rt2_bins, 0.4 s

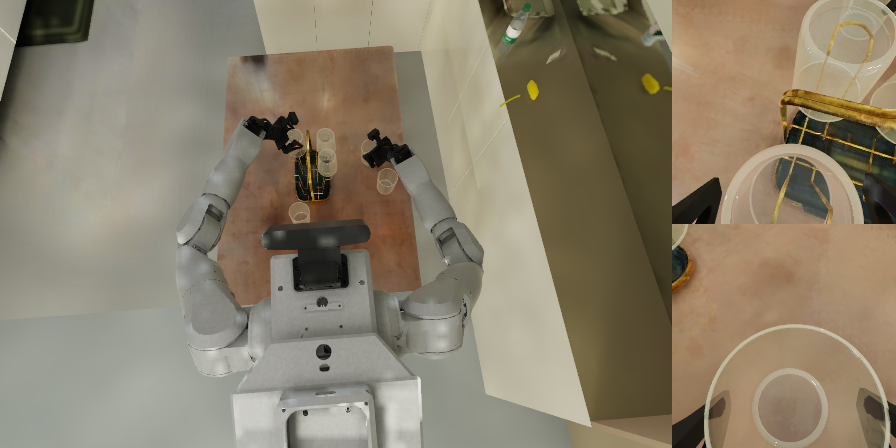R 726 -216 71, 55 45 -70, 63 -77 1, 78. L 761 87 155, 22 -66 -72, -95 -32 1, 88. Camera -33 -21 1410, 32 -2 -95, -7 -100 -1

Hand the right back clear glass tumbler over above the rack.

0 127 127 128 128 128 128 73 129 129 131 127 126 126 0
